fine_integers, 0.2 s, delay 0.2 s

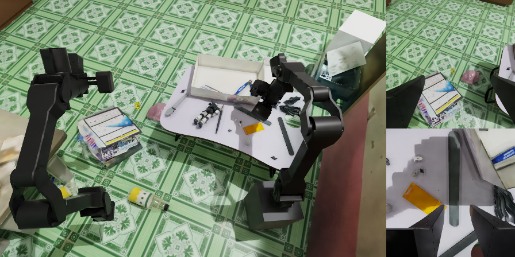R 348 -305 72, 10 14 -99, 78 -62 0, 32. L 357 306 289, 77 -3 -64, -2 -100 1, 86. Camera -177 6 873, 49 -3 -87, -7 -100 -1
34758,-30477,7247,-27543,-13226,-2337,3176,35675,30631,28883,28269,-274,13209,8588

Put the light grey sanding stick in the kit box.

34651,-30522,4807,-27548,-13251,-2334,3300,35675,30633,28891,28265,-260,13211,8600
